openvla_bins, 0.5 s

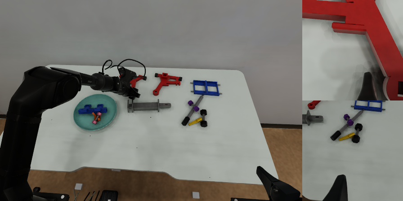R 280 147 328, -4 -27 96, 100 -7 3, 99. L -100 -44 817, 26 8 96, 88 38 -27, 53. Camera 658, 0 -58 -82

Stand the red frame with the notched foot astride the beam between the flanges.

128 128 128 128 128 128 253 128 128 128 127 128 128 134
